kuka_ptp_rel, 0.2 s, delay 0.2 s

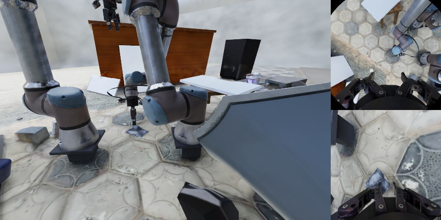R joints 114 -65 125 -126 -82 107, 264 51 40, -42 -5 -91, 90 10 -42, 39. L joints 65 -88 65 -69 -92 -100, 491 156 595, 3 -3 -100, -97 26 -4, 87. Camera -532 -89 479, 91 -7 -40, -8 -100 0

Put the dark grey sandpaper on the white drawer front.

R: PTP_REL {A1 0.02, A2 0.10, A3 0.15, A4 -0.27, A5 0.00, A6 0.02}
R: GRIP(18.7)
L: GRIP(87.6)
